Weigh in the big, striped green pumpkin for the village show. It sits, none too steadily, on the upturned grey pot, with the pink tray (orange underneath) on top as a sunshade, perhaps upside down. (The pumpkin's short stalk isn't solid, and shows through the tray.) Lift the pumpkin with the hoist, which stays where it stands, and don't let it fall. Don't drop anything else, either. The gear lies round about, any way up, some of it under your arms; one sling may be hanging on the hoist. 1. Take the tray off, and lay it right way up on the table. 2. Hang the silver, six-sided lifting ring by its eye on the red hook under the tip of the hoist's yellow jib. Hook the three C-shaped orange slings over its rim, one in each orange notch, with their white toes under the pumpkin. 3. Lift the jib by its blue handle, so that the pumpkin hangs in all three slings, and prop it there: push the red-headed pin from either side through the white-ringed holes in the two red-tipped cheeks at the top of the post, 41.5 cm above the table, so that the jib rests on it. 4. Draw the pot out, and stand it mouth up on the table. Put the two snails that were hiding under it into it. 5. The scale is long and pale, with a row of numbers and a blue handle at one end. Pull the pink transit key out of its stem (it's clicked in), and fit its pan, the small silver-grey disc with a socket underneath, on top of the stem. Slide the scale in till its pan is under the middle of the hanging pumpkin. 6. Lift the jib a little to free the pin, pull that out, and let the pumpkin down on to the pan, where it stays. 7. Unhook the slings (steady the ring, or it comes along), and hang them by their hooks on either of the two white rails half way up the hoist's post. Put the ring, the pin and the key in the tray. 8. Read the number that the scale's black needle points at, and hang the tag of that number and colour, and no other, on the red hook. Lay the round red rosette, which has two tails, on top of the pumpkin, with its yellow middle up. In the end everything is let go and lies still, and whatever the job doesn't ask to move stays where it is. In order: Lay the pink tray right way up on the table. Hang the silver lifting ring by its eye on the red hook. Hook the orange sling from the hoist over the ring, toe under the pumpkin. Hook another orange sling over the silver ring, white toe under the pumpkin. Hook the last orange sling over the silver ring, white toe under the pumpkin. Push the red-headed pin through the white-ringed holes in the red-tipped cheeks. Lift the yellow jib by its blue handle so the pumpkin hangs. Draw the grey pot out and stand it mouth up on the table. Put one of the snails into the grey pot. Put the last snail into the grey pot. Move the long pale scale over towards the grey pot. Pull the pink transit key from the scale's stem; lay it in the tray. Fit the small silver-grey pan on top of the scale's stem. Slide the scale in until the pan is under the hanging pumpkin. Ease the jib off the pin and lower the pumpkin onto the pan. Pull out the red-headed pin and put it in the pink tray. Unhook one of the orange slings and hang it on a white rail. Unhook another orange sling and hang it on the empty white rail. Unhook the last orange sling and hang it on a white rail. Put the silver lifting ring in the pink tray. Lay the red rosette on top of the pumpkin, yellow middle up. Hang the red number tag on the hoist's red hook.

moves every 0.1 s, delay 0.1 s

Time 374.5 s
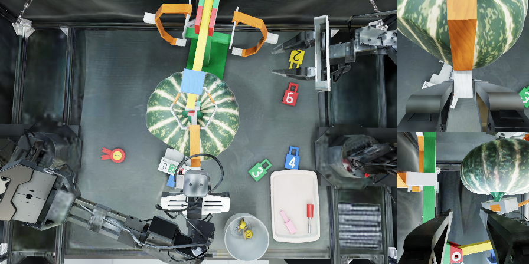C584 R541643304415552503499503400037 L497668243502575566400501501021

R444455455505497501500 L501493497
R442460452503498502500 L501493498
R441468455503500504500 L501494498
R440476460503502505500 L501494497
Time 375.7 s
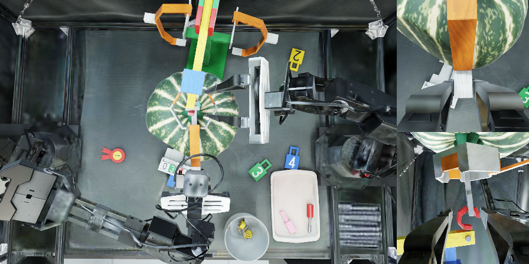C584 R503626277414550505500510400037 L497668243502575566400501501021

R496498502 L501494498
R496498502 L501493497
R496498502 L501493498
R496498502 L501493497
R496498502 L500494497
R496498502 L500494497
R497498501 L500494497
R497498501 L500494497
R497499501 L500494497
R497499501 L500495497
R498498501 L500494497
R497497501 L500494497
R497499501 L500494497
R497498501 L500494497
R497499501 L500494497
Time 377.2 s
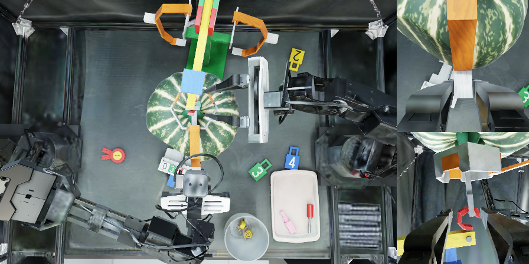C584 R502626277414550505500510400037 L498668243502575566400502501021

R497497501 L500495498
R497498501 L500496499
R497498501 L500496500
R497497501 L500496500
R497498501 L500496500
R497498501 L500496500
R497498501 L500496500
R498498501 L500496500
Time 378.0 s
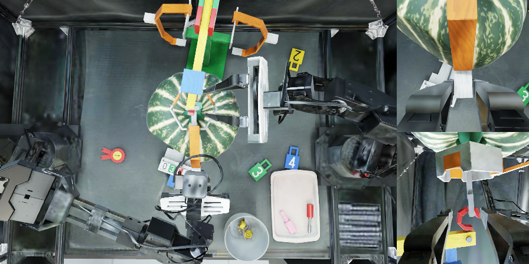C584 R502626277413550505500510400037 L498668242503575566400503502021

R499498500 L500496500
L500496500
L500496500
R496510497502499499500 L500496500
R494519494503498498500 L500496500
R495521493503498497500 L500496500
